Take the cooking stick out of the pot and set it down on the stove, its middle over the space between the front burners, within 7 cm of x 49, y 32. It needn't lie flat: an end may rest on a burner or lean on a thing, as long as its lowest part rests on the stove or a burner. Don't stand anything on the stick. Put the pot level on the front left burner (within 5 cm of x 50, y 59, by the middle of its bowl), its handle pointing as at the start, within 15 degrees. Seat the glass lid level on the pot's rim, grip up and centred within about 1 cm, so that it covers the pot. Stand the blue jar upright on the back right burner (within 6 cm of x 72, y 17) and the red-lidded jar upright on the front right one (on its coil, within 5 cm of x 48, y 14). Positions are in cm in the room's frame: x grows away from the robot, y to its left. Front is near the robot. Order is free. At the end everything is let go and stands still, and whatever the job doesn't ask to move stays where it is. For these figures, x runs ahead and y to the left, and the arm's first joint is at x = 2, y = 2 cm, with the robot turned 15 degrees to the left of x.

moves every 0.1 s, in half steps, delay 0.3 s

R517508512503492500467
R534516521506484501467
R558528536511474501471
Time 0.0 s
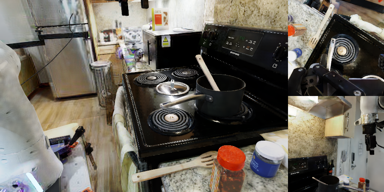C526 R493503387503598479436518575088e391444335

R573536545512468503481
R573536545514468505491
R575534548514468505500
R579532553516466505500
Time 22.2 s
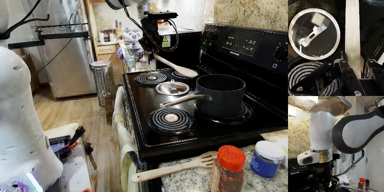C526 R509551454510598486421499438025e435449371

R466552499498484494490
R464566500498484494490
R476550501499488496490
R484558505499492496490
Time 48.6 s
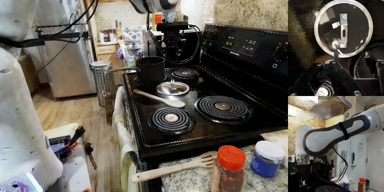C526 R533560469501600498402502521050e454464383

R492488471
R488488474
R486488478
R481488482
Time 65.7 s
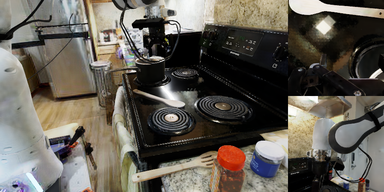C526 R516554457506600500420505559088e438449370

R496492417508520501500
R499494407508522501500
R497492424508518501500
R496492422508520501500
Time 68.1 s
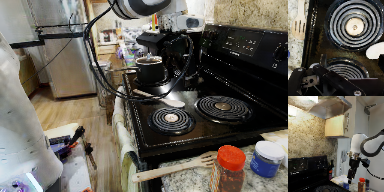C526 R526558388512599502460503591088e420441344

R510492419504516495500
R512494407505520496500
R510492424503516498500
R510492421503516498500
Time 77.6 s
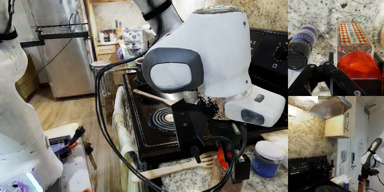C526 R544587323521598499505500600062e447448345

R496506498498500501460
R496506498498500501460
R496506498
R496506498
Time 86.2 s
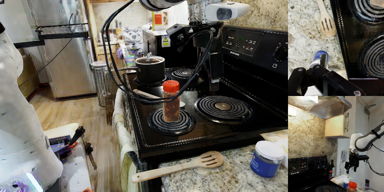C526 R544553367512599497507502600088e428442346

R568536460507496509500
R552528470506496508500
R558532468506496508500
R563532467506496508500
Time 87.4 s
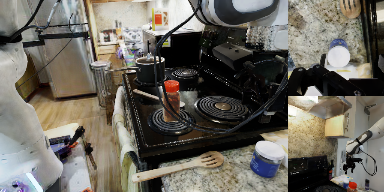C526 R568567347502600497507503600088e456453350

R531512494507496502500
R526508498507496502500
R523506500507496502500
R523506500507496502500
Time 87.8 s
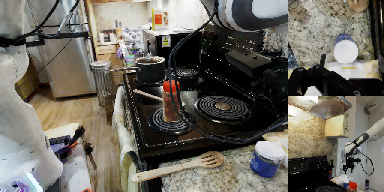C526 R573570342500600497507503600088e462458350

R522506498506496501500
R520506500507494499500
R515504503507494499500
R511502507507496499500
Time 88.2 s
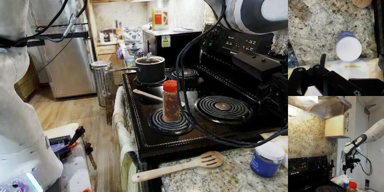C526 R576571340499600497507503600088e465460349

R507500509507496499500
R504498512507496499500
R504498512507496499500
R504498512507496499500
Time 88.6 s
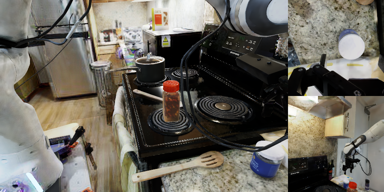C526 R578572339499600497507503600088e467461349

R503498508506496501500
R502498503
hold
hold
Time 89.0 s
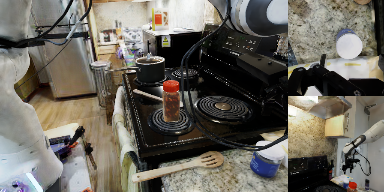C526 R578572340499600499506501600088e467461349

hold
hold
hold
R502520503
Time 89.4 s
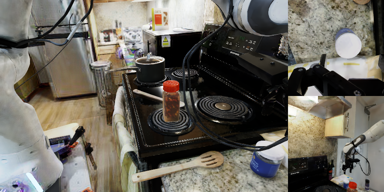C526 R578572340499600501505499600088e467462349

R504540502
R508568501
R514588502
R520588503
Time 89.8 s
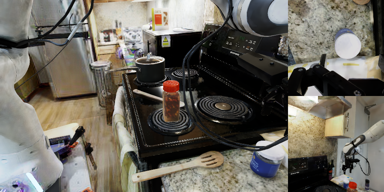C526 R578572340499600501504499600088e467462349

R520584503
R518574504
R516562505
R515550506
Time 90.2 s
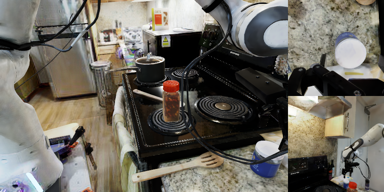C526 R578584340497600500505500600088e472467350

R515538506
R512530506
R512524506502500493500
R511522504504500495500
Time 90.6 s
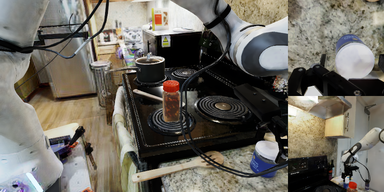C526 R579594340497600499505501600088e476471351

R511522504
R509522505
R511522504
R511516504504500495500
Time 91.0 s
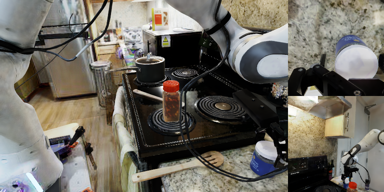C526 R579598340497600499505501600088e477473352

R511510504502500493500
R511506504502500493500
R510502503504500495500
R508502504
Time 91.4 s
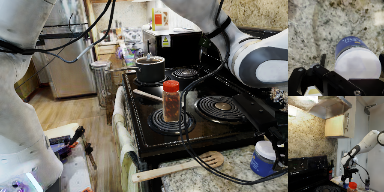C526 R579600341496600499505501600088e478474352

R508502504
R507502502
hold
hold
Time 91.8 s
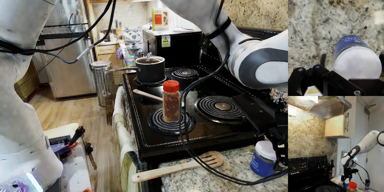C526 R580601341498600499505501600088e478475352

hold
hold
R496500501
R496500498
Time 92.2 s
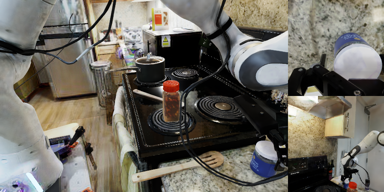C526 R581601341499600501505499600088e479475350

R496500498
R496500498
R496500498
R496500498
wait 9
R497498500500500500460
R498498501500500500460
R498498501500500500460
R498496501500500500460
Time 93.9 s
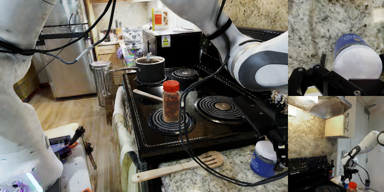C526 R580601341499600501505499600088e479475350

R497498500500500500460
R497498500500500500460
R498476501500500500460
R498454504
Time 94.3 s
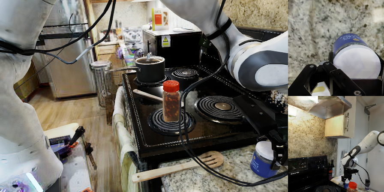C526 R580601341499600501505499600066e479475350

R499412506
R497378510
R492358529
R490354549
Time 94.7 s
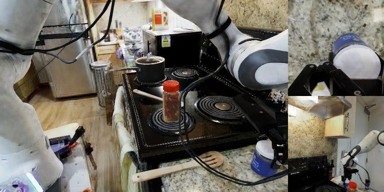C526 R581599341500600501504500600066e478473350

R487390571500506503490
R486428587498506504490
R486462589498506504490
R487484591498506504490
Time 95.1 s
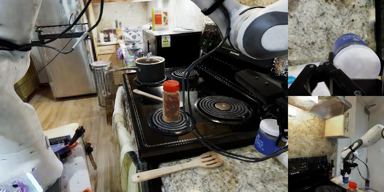C526 R581581346501600501502499600066e472467351

R489492590498506504490
R491492586498504504490
R493490589
R495488592
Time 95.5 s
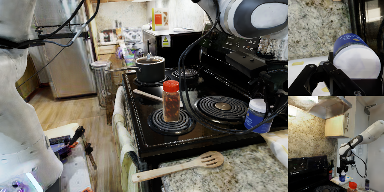C526 R580575360501600501503499600066e468463355

R497488591500506503490
R501486593500506503490
R504486593500506503490
R507486594500506503490
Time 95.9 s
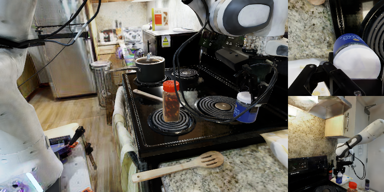C526 R578575374500600500502500600066e467463359

R508490595500506503490
R511494595498504504490
R512498594498504504490
R515514585497506502490
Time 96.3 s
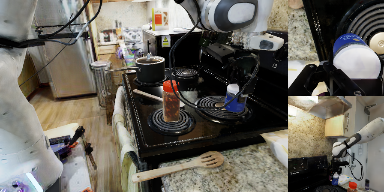C526 R576574388500600501503499600066e466464363

R518528569497506502490
R517536555497506502490
R520534542500506503490
R523526533
